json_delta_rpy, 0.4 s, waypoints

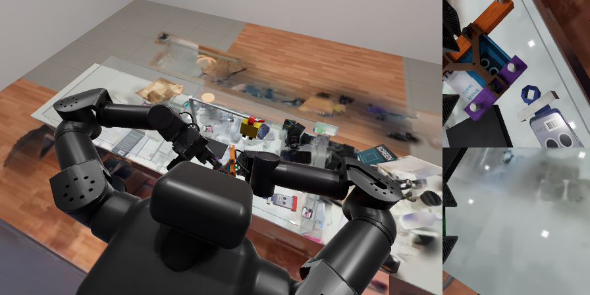R 385 9 92, 19 28 -94, -88 -38 -29, 30. L 342 104 157, 29 -28 -92, 48 87 -11, 43. Camera 22 -66 894, 46 21 -86, 41 -91 0

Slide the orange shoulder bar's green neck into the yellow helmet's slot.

{"right": {"position": {"x": -33.8, "y": 29.2, "z": 20.4}, "rotation": {"roll": -3.5, "pitch": -12.8, "yaw": 16.0}, "grip": 0.00}, "left": {"position": {"x": 27.9, "y": 14.3, "z": 25.7}, "rotation": {"roll": -7.9, "pitch": 17.9, "yaw": 28.6}}}
